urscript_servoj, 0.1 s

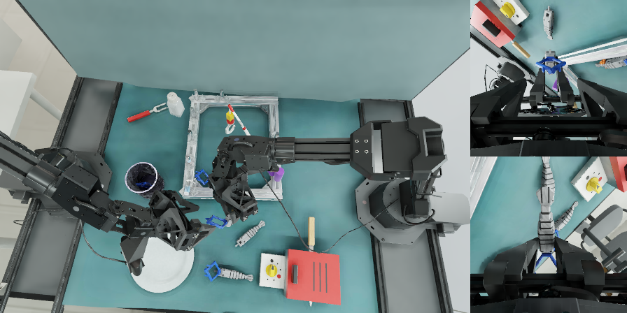R joints -5 28 -9 30 80 126, -75 -10 116, -52 -10 -85, -63 -62 46, 20. L joints -24 -7 33 45 35 72, -96 62 182, 12 -66 -74, 64 62 -46, 71. Camera -175 -21 802, 36 2 -93, 7 -100 1
servoj([-0.0788, 0.4907, -0.1560, 0.5302, 1.3944, 2.1990]) # right
rq_move(185) # right
servoj([-0.4192, -0.1245, 0.5676, 0.7876, 0.6145, 1.2557]) # left
rq_move(3) # left

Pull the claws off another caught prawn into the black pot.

servoj([-0.0888, 0.4868, -0.1677, 0.5374, 1.4008, 2.2028]) # right
rq_move(236) # right
servoj([-0.4139, -0.1023, 0.5629, 0.8001, 0.6026, 1.2402]) # left
rq_move(0) # left
